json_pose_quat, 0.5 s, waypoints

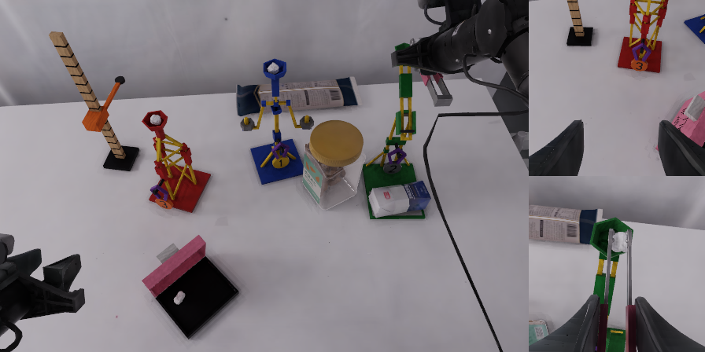R 522 -260 262, 64 4 -77, 7 -100 1, 23. L 233 293 213, 78 -15 -61, -19 -98 0, 47. Camera 3 5 707, 58 1 -82, -4 -100 -4
{"right": {"position": [0.522, -0.260, 0.262], "rotation": [0.006, -0.940, -0.037, -0.339], "gripper": 0.023}, "left": {"position": [0.233, 0.293, 0.213], "rotation": [0.043, 0.893, -0.086, 0.441], "gripper": 0.047}}

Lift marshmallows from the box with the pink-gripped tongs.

{"right": {"position": [0.527, -0.255, 0.265], "rotation": [0.013, -0.937, -0.040, -0.348], "gripper": 0.021}, "left": {"rotation": [0.043, 0.893, -0.086, 0.440], "gripper": 0.048}}
